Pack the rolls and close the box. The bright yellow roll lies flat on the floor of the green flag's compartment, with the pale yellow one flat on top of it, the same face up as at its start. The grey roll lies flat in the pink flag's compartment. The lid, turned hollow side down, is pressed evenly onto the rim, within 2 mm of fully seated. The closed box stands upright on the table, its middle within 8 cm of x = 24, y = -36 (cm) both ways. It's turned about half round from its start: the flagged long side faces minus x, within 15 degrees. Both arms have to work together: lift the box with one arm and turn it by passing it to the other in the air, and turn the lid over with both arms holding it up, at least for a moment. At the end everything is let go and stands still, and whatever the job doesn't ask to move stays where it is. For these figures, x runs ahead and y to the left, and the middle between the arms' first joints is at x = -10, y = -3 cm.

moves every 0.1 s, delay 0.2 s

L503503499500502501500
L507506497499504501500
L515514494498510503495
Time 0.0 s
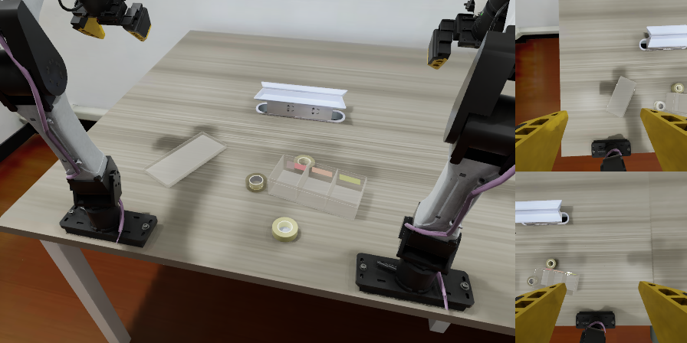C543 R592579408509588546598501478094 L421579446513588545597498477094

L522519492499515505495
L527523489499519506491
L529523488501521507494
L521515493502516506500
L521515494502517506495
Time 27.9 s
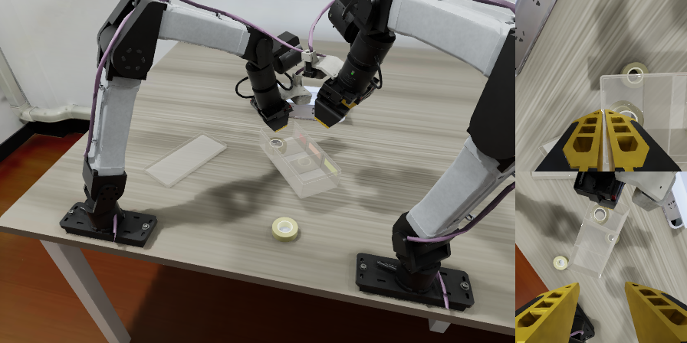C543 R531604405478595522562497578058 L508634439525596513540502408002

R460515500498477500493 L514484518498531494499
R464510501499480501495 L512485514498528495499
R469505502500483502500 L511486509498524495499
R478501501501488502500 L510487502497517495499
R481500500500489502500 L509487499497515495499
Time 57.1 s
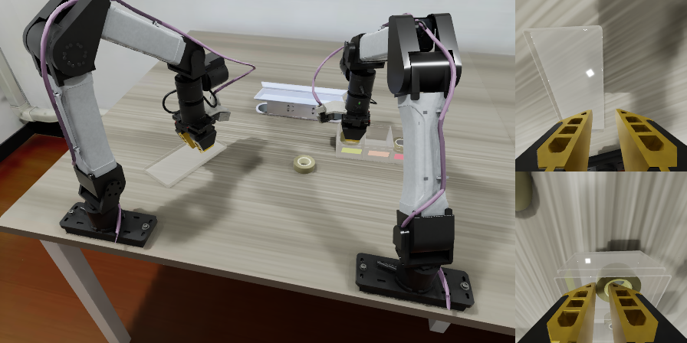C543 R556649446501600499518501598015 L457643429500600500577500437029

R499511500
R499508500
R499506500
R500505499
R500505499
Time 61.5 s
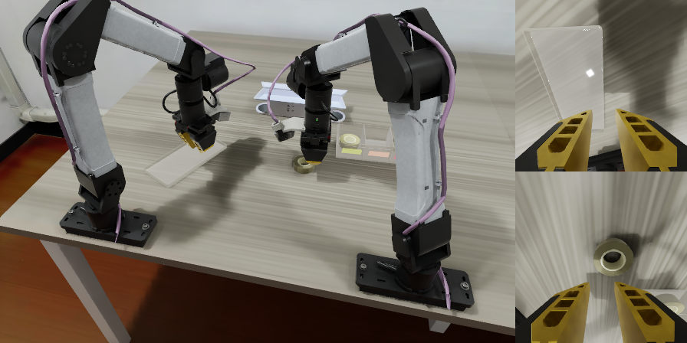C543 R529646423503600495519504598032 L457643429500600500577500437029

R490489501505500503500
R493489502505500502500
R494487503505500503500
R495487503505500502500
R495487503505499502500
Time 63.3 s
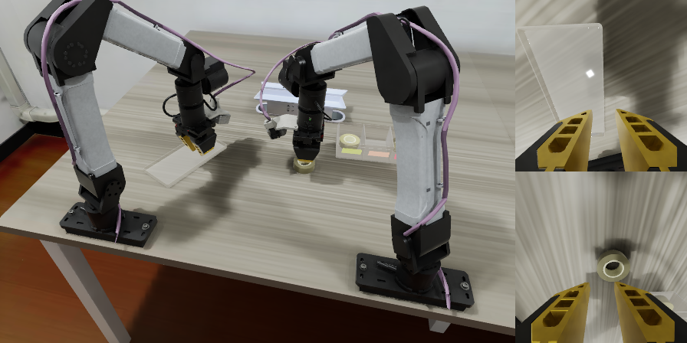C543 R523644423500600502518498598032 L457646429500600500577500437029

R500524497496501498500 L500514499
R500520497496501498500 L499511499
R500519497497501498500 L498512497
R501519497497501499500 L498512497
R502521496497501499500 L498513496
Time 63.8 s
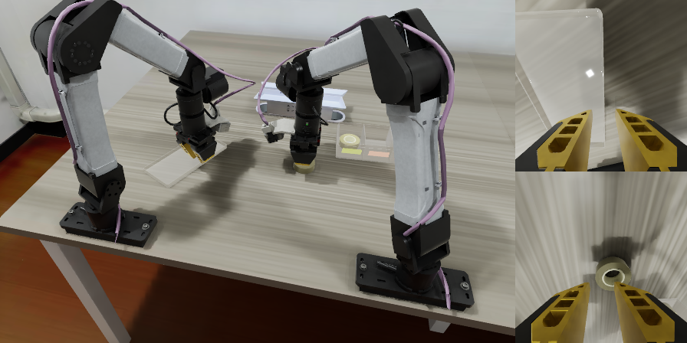C543 R522647424499600502518498598032 L457651429500600500577500437029

R502519496496501498500 L498511497
R502517496496501498500 L498508496
R502515497496501498500 L498505496
R502513497497501499500 L497505496
R502513497497501499500 L497504495
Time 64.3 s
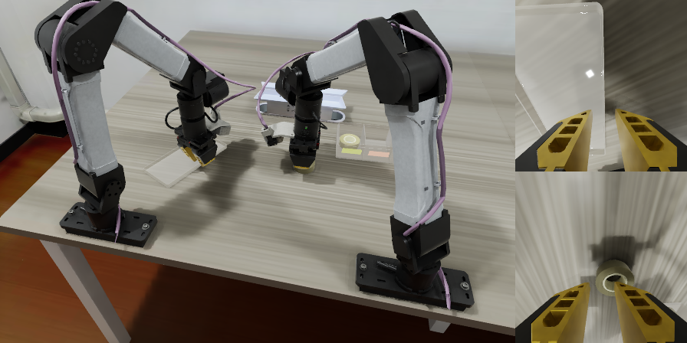C543 R522649424499600502518498598032 L457654429501600500577500437029

R502513496497501498500 L496504495
R502512496497500498500 L497504496
R502508497 L498502497
R501503498 L499501498
hold
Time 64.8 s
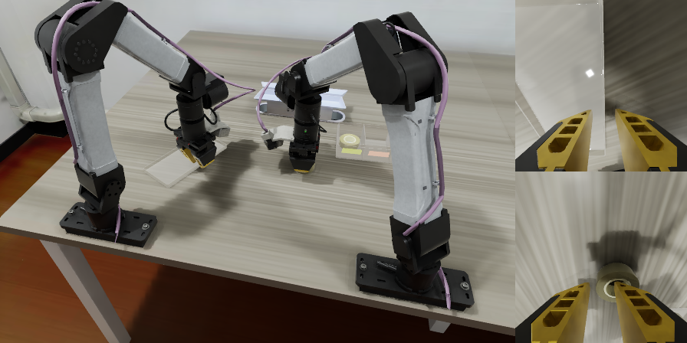C543 R522652423500600500519500598032 L456655428500600499577500437029

hold
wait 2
R500499500500500500476 L500500500500500500470
R500499500500500500476 L500500501500500500470
R500499500500500500487 L500500500500500500489
R500499500500500500492
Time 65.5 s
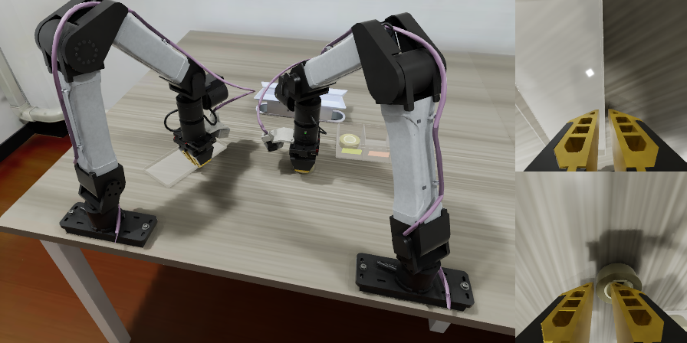C543 R522653423501600500519500598018 L456655428500600499577500436006

R500499500500500500492
R500499500500500500493
R500494501
R501489501
R506477504 L501495501
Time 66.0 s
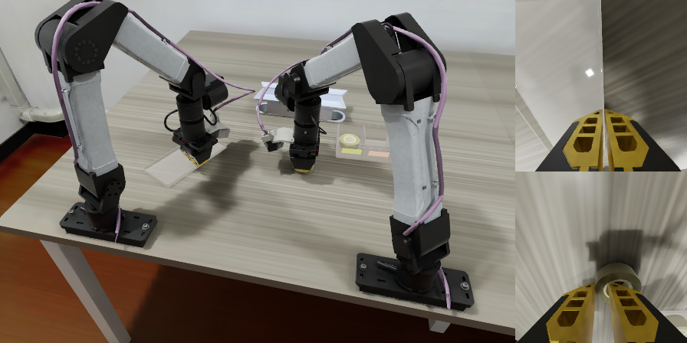C543 R522653423501600500519500598016 L456655428500600499577499436001

R511465508 L501490501
R522453518 L502480502501500500499
R533445524 L502469502502501500499
R540449525 L505464505506503500499
R540456522 L507463507509504500499
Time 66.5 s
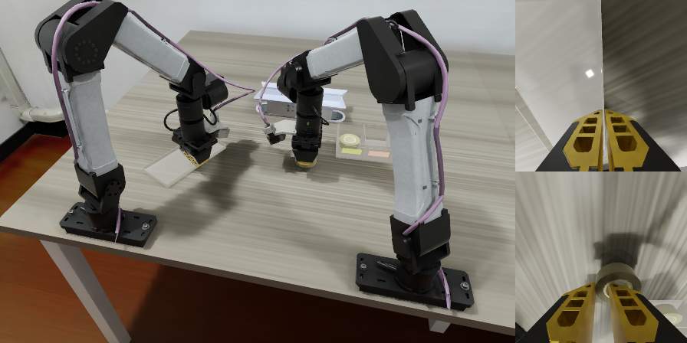C543 R525647425501600498519501598016 L456654427499600498577499436001

R536466516500497500490 L506467507510505501499
R536476516499496500490 L506473508512506502499
R537484518499496500490 L507476510515508502499
R535491518498496500490 L509478511516508502499
R536503519498497500490 L511477514519510502499
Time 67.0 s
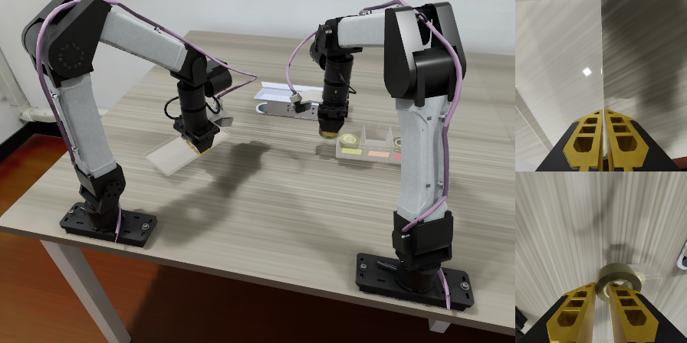C543 R540633436500600501522499598016 L458645428498600506573505432001

R535510519497497500490 L512477516521510502499
R525508513498496500490 L510479516518508501499
R518506512499496500490 L511479517520508501499
R513504509500497500490 L511479518522510502499
R508502508 L513477519525512502499
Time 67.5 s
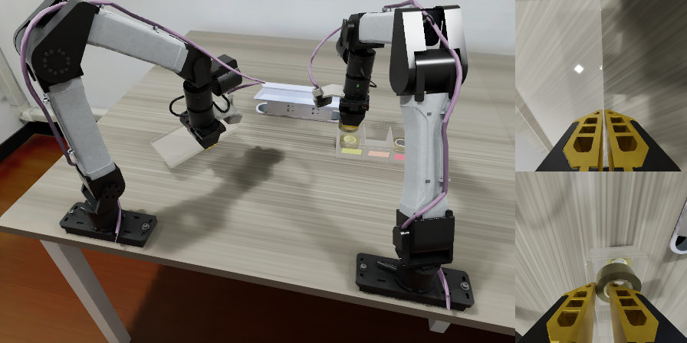C543 R554635443501600499522501598016 L462641429497597522562519424001

R506501506 L516475519527513502499
R504499505 L511478518521508501499
R504499506 L511478518521507500499
R504499506 L510478518520506500499
R504499506 L510478516520507500499
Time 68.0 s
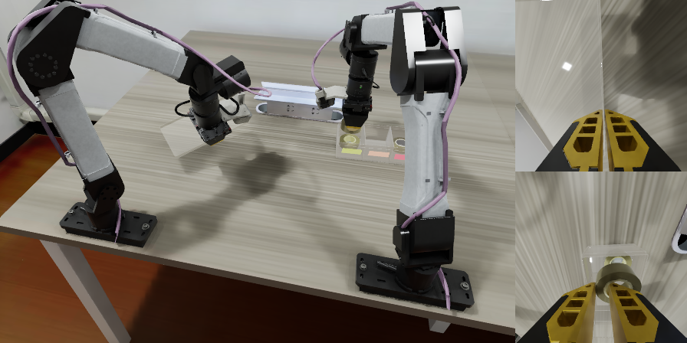C543 R555636443501600498519501598016 L467637432498591542549538421001

R503499504 L509479514516505499499
R502499502 L508480514515504498499
L508480514515504498499
L509480513515505498499
L509480512514504497499
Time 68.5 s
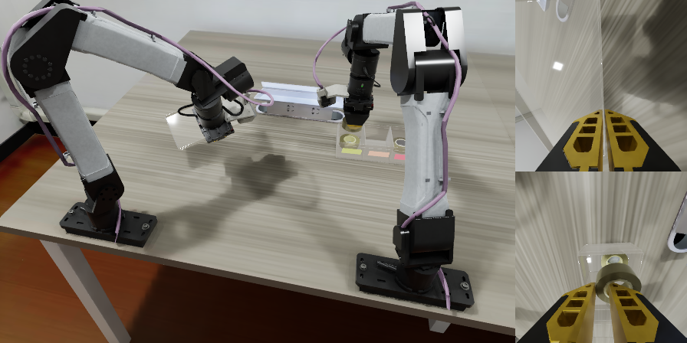C543 R556636445501600499519500598016 L469635435500584554541550423001

L508479512513503497499
L508480511513502497499
L507481510511501497499
L505483508509500496499
L503484508508499496499
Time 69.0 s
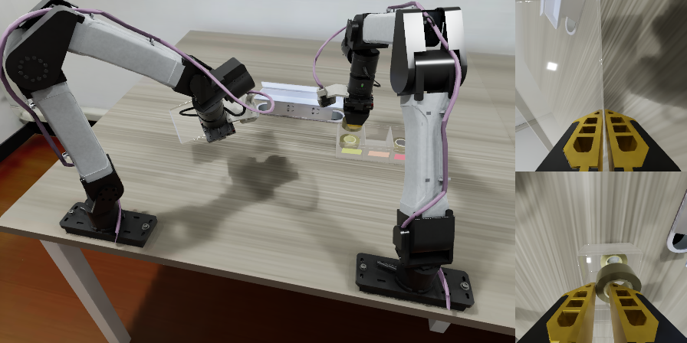C543 R556636445501600500519500598016 L471633436503579561535557425001

L503485507507499496499
L503485507507499496499
L503485507507499496499
L503487506506499496499
L502492504504499497499
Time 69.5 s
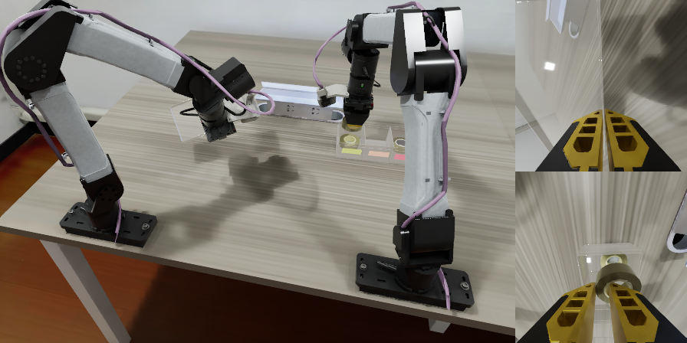C543 R556636445501600500519500598016 L472632437504577564534559427001

L501497502
hold
hold
hold
R500503500
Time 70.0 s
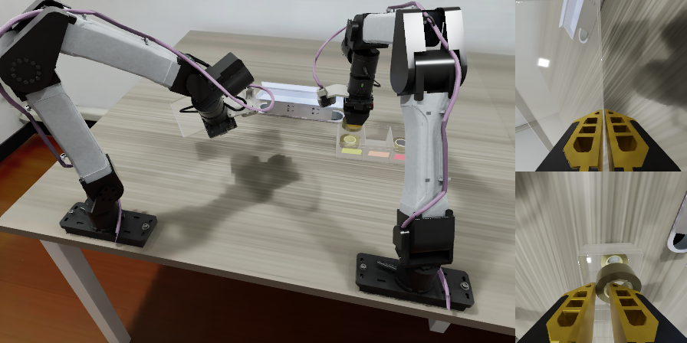C543 R556636445501600499519501598016 L472629438505574567537561430001

R500506500
R501514500
R501521501
R501523501
R501523502
R501519504
R501516504
R501515503
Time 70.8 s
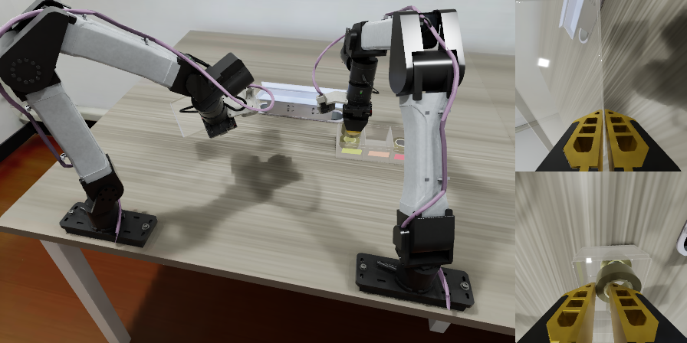C543 R556641445501600499519501598015 L472629438505574567537561430001

R501515502
R500514501
R500514500
R500514500
R501512499
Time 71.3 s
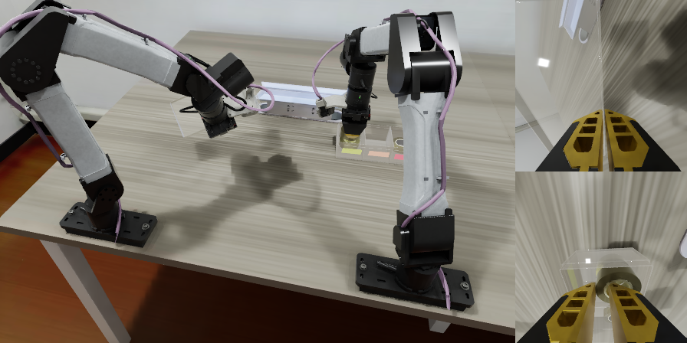C543 R556645447501600500519500598015 L472629438505574567537561430001

R501509499
R500507498
R500507498
R500506497
R500506497
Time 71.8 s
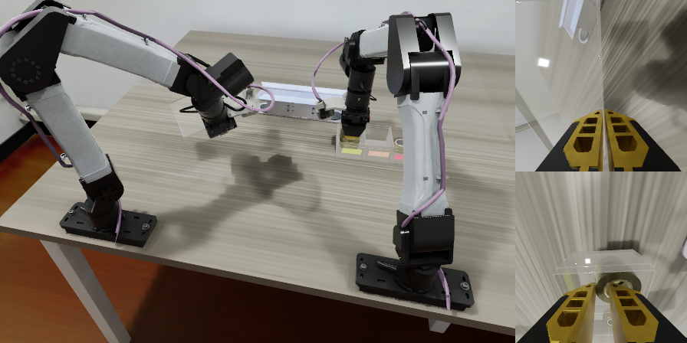C543 R556646447501600500519500598015 L472629438505574567537561430001

R500505498
R500502500
hold
hold
hold
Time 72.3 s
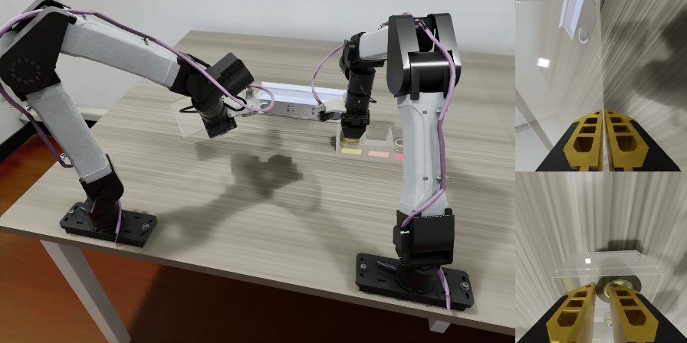C543 R556648447501600499519500598015 L472629438505574567537561430001

hold
R500501499500499500514 L502500500501501501499
R500501499500499500508 L503499501503502501499
R500497499500499500505 L508498504508505502499
R500491500 L511496508512507502499
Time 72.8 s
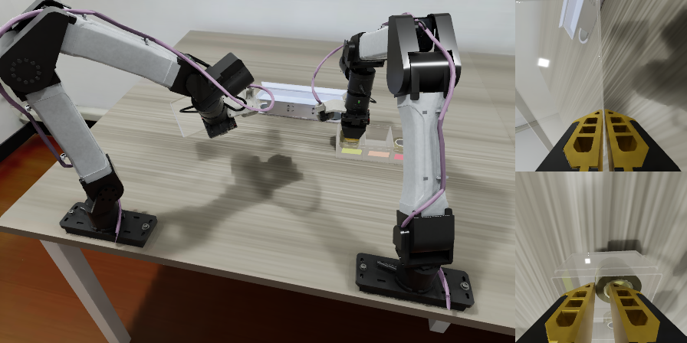C543 R556648447501600499519500598021 L472629438506574567537561430001

R500478501 L516492512518510503499
R500466501 L520488516522511502499
R497452501502502502500 L522486517524511502499
R495444500502503503500 L522484518523510501499
R494445496502503504500 L520484517521508501499
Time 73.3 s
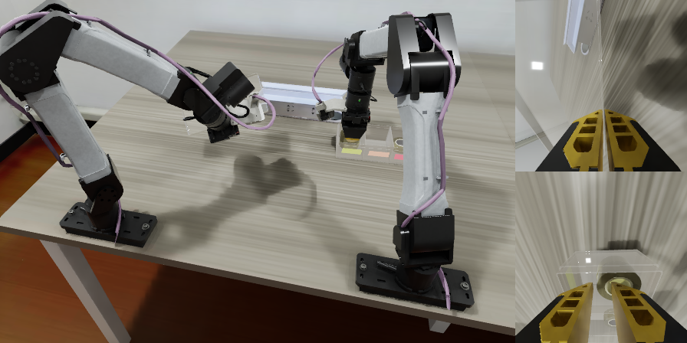C543 R556646447501600499518501598023 L476630439512565575524571434001

R489441493503505507508 L519485516520508500499
R485438491504507509508 L519486515520508500499
R483437491504509510505 L519487514519508500499
R480436490505510511506 L520485514519508500499
R478438488505511512506 L521483513519509499499
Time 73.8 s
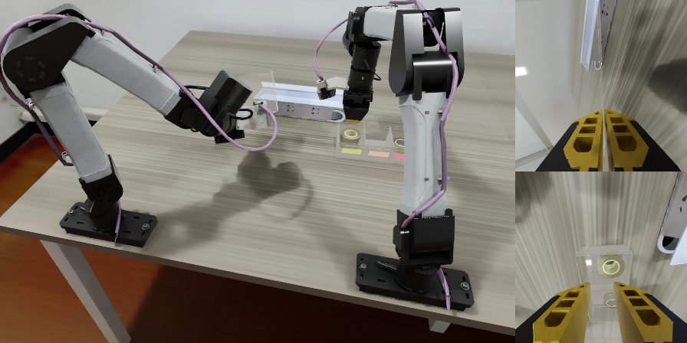C543 R554631447496600500521500598030 L482628442521549585513585448001

R476440487505511513500 L520483513519509499499
R470442486505511514500 L520483512519509498499
R465443486505510514500 L521483512519509498499
R463446485505510514500 L521482510519510497499
R460448484505510514500 L521481511518510497499
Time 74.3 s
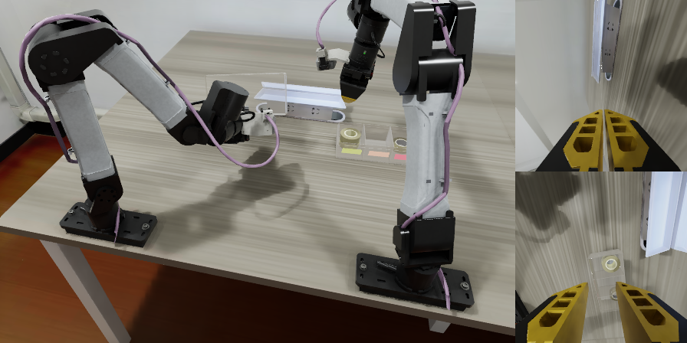C543 R548614446485599506532499595035 L488627445530533589503593464001

R459450483506511514500 L519481511518511497499
R460452483506511514500 L518481511518510496499
R469459487506509511500 L514483508514508496499
R473463490505508510500 L513484506513507496499
R477467492505508509500 L512483505512507496499
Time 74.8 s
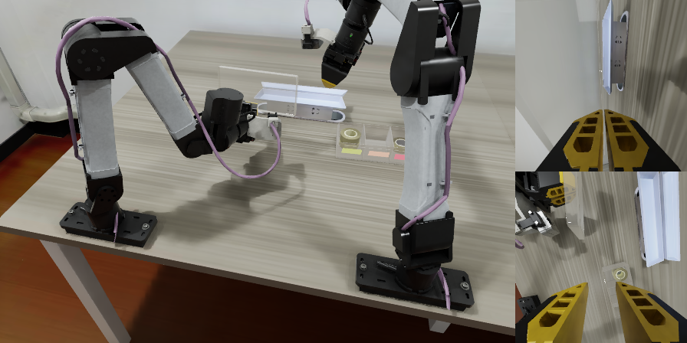C543 R535602441474596511540500591035 L493626448540519590497598481001

R477468492505507509500 L510486505510506496499
R479468492506506509500 L509489505509506497499
R481468494507505509500 L508489504508505496499
R484469496507504508500 L507491504507504496499
R485471496507504508500 L507491504506504496499
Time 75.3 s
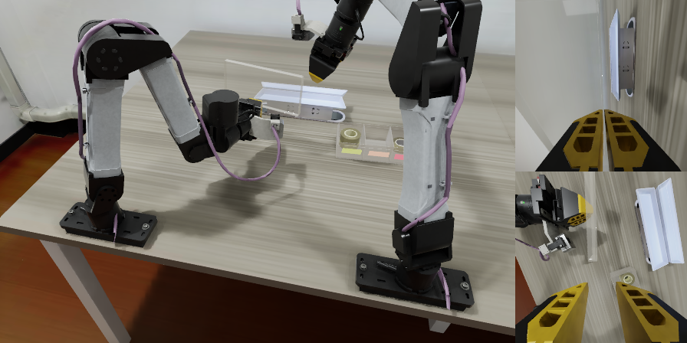C543 R528598438470594513546502589035 L496623450546510588495600492001

R485473497506503507500 L506491504506503496499
R485471497507503507500 L506491504505503496499
R485471496507503507500 L506492504505503496499
R487472497507502507500 L506492505504503496499
R490473498507502506500 L505492505504502496499
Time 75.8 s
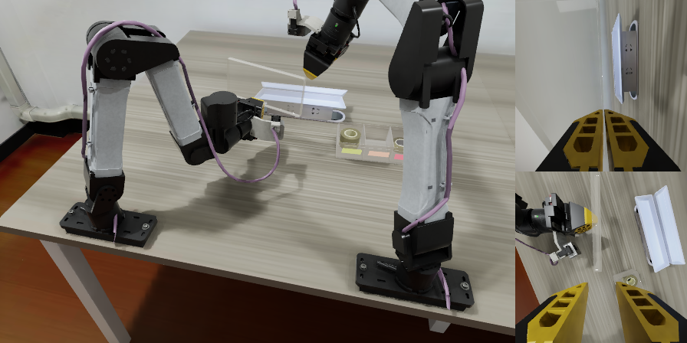C543 R525596437468594515549503587035 L497623450549506587494600496001

R492474499507501506500 L504492504503502496499
R493474499507501506500 L504492504503501495499
R493475499507501505500 L504493504502501495499
R493475499507501505500 L504493504502501495499
R494478499507501505500 L504494503502501496499
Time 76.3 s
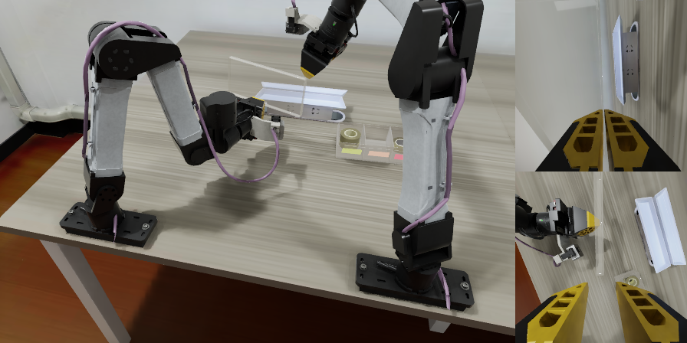C543 R524594437467593515550504586035 L498623450550505587494600498001

R495485499505500504500 L503494502502501497499
R497494500 L502496501
R499503501
R499506502
R500506502
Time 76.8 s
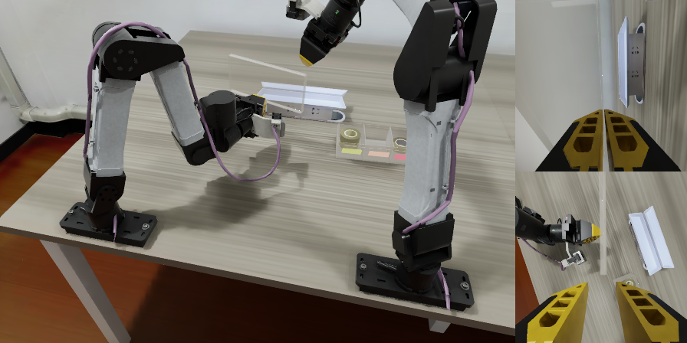C543 R523587436462590522551500586035 L499621451551501586498600500001

R500506501
R500506501
R500506501
R500506501
R500506501
R500506501
R500505500
R500503500
hold
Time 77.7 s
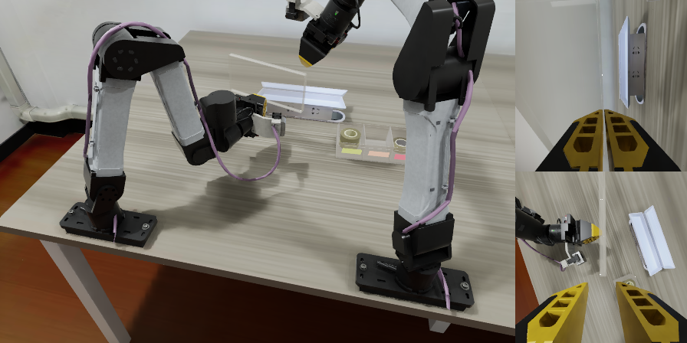C543 R522588437462590522551501586035 L499621451551501586498600500001

hold
hold
R500504501
R499509502500501499500
R498514503
R497512504
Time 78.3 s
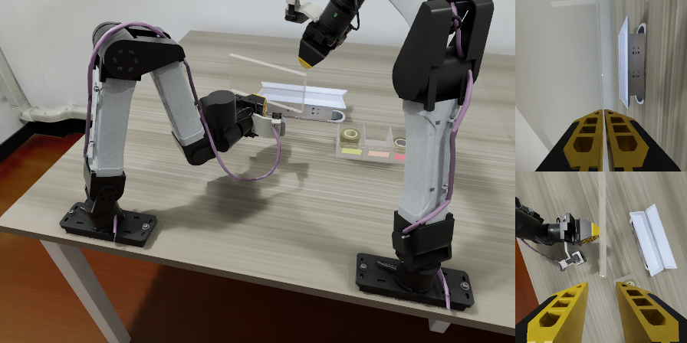C543 R522590437463590521551501586035 L499621451551501586498600500001

R497508505503502500500
R498503505504503500500
R499500505505503500500
R499497504505502500500
R500496503505502500500
